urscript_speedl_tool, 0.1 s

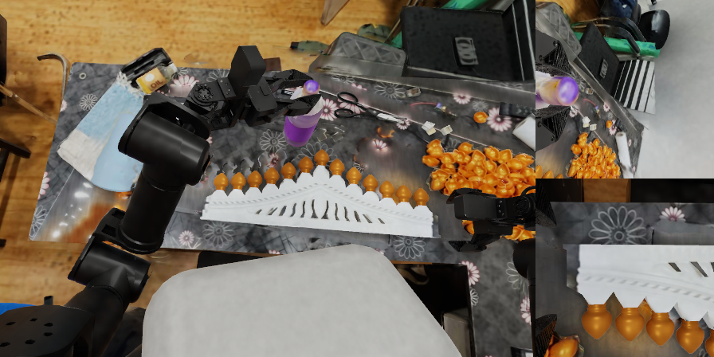R 460 847 97, -19 98 2, 8 0 100, 92. L 93 613 345, 85 37 38, 41 0 -91, 32. Camera 903, 0 97 25, 100 0 0

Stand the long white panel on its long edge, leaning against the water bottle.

speedl(in_tool([-0.004, -0.011, 0.011, 0.03, -0.04, -0.02]), a=5) # right
rq_move(0) # right
speedl(in_tool([-0.013, 0.007, 0.002, -0.03, -0.02, 0.01]), a=5) # left
rq_move(255) # left
